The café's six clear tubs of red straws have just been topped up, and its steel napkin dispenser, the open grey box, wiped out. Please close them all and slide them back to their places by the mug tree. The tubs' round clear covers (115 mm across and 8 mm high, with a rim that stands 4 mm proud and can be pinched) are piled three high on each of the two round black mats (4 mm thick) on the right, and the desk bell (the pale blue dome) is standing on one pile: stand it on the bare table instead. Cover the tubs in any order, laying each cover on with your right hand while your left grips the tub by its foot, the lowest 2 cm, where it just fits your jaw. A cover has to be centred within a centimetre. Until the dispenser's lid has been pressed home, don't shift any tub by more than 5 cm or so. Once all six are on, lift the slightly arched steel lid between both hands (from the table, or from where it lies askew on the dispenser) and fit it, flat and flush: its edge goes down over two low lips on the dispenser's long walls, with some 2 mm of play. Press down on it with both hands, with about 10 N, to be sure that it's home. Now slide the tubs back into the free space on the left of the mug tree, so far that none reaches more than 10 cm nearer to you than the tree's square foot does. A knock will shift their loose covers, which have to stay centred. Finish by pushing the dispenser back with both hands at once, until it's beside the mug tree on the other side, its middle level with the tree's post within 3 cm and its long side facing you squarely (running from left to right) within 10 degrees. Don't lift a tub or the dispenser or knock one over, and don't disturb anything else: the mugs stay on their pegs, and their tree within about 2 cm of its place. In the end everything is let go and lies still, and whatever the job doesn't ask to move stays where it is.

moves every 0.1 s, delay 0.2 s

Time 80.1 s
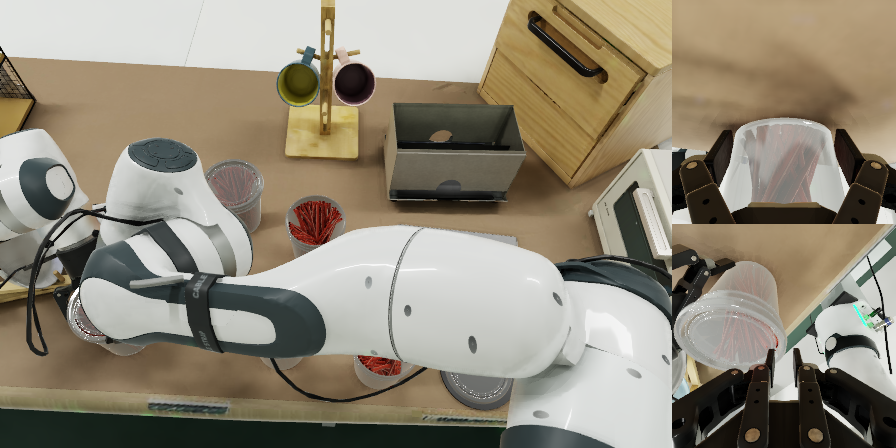C559 R423682311461589476552500415022e554599272 L418714325533576445586500551082e404585271

R531465499499495499513
R529472499498495499513
R535473498498495499500
R539474496497494499500
R543473495497493499500
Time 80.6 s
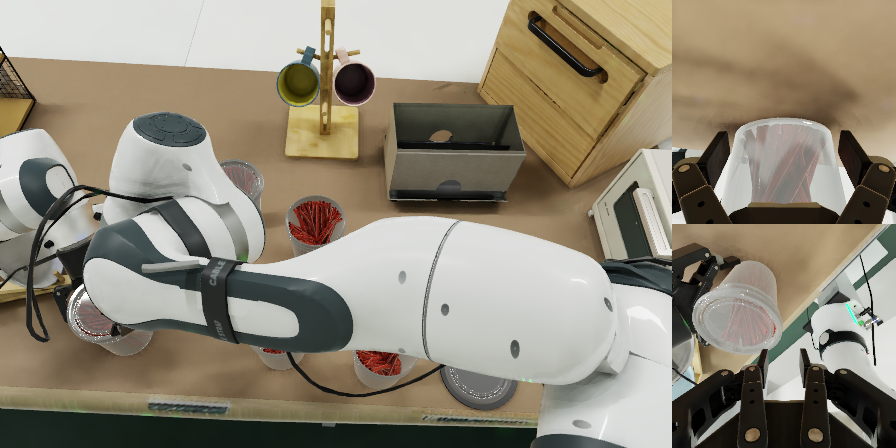C559 R428672312461589477555502417035e559595270 L418714325533576445586500551087e404585271

R547471495497492499500
R549470494497492500500
R550471493497492500500
R541477493497493500500
R541477493497493500500
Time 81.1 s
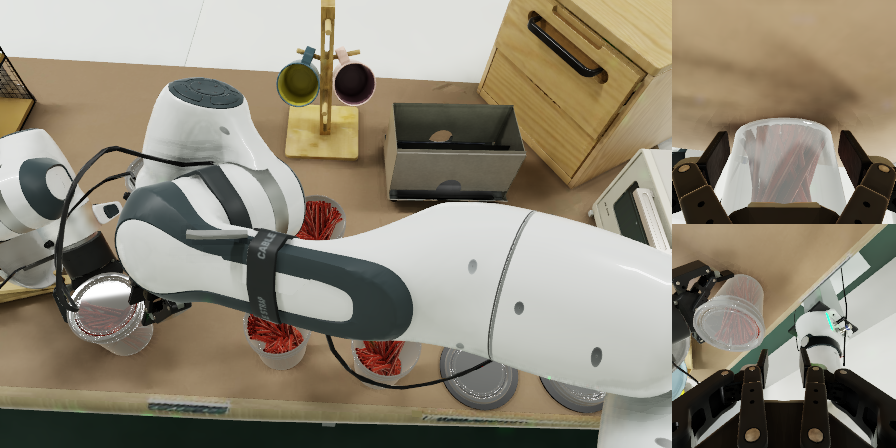C559 R442663312464590474562501421035e567589266 L418714325533576444586500551087e404585271

R542477493497493500500
R545474493497492500500
R537478493497494501500
R539477493497494501500
R541477493497493501500
